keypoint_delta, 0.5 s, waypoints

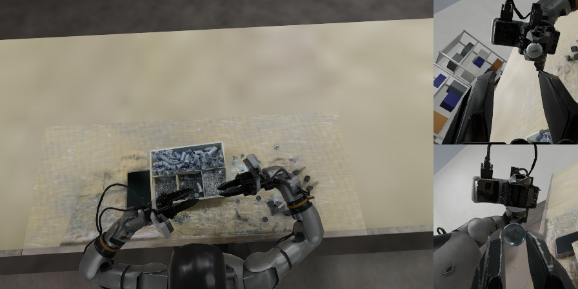R 8 746 144, -93 -20 -30, -36 51 78, 16. L -72 730 127, 93 -11 34, 29 79 -54, 32. Camera 951, -1 94 35, 100 1 0

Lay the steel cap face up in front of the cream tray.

R490514500509467512515452488 L523498508503504481515504470
